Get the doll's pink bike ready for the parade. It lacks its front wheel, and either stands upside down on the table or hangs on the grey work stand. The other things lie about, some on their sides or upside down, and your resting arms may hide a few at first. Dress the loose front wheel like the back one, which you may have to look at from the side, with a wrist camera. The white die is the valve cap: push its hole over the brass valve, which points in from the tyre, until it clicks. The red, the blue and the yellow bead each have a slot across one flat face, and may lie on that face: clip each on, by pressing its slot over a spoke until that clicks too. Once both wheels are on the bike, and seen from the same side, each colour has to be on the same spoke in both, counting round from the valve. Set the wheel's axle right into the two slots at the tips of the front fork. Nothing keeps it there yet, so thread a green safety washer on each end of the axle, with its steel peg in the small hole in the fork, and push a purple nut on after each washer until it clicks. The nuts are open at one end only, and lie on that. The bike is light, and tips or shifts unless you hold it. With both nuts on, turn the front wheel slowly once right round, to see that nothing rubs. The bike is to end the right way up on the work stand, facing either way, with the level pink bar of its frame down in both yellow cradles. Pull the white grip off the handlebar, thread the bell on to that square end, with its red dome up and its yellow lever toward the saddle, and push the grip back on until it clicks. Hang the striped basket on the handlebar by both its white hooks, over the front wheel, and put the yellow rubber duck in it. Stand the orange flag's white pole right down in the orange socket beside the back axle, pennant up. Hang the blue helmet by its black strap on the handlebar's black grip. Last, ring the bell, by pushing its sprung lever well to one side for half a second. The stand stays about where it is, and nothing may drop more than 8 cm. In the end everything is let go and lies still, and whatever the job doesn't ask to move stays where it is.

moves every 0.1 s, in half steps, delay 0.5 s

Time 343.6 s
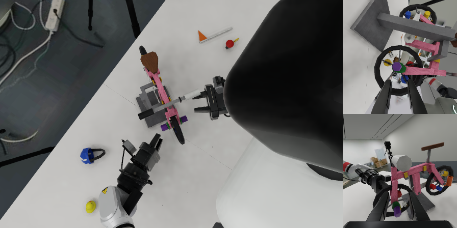C580 R522678287401505484486521597039e615633329 L494700258540527587486407535031e487635172

R463532498508490504500
R482516495504494502500
R492502496
R498498497
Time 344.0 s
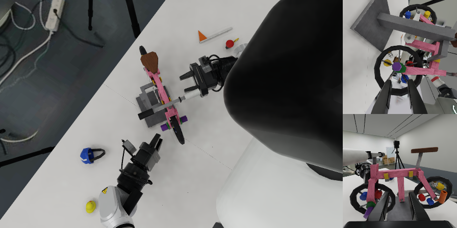C580 R512684302406501466466505594039e602630338 L494700258540527587486407535031e487635172

hold
hold
hold
hold
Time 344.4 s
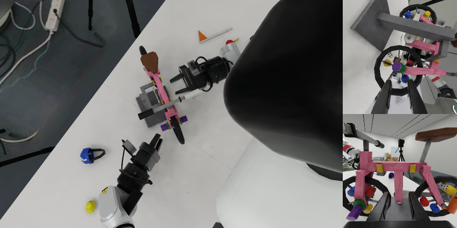C580 R505690302408501460460500592039e592635335 L494700258540527587486407535031e487635172

R488500493
R481500489
R471500488
R466500489
R462498487
R462498487
R467498491
R471498493
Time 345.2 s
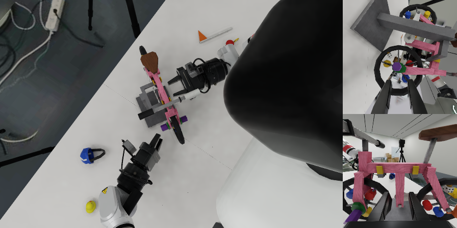C580 R503690299409500460460500591039e590636334 L494700258540527587486407535031e487635172

R483500497
R494500502
R499502506
hold
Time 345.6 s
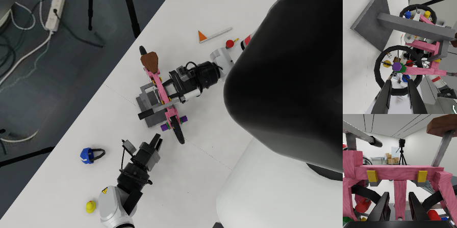C580 R495689296409500459459500591039e586637332 L494700258540527587486407535031e487635172

hold
hold
R498500501500502500462
R498500501500502500462
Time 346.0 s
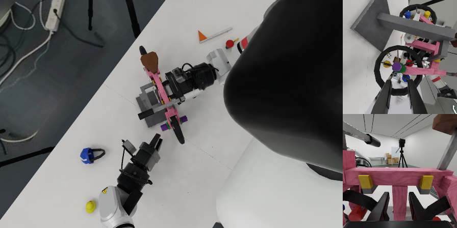C580 R493689295409500460460500591039e584638332 L494700258540527587486407535031e487635172

R500500500500500500476
R500500500500500500480
R500500500500500500480
R502500499500500500480
hold
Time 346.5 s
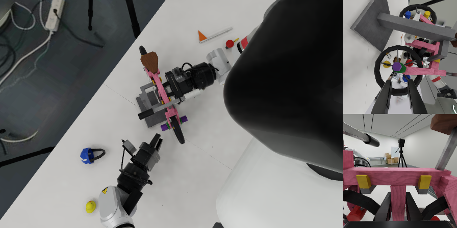C580 R493689296408500460460500592022e584638332 L494700258540527587486407535031e487635172

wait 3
L496488493503486498500
L491476487506472498500
L489460476506454494500
L487446473508440490500
L498446479501446483500
L506450491493456476500
L511448505489466473500
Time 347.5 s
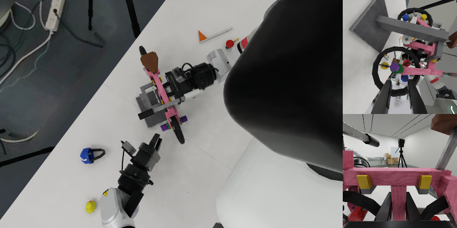C580 R493689296408500460460500592022e585638332 L493698258532525592482407531031e491634166

L514452507485470474500
L515458512483478478500
L516464513483488478500
L517468515482492481500
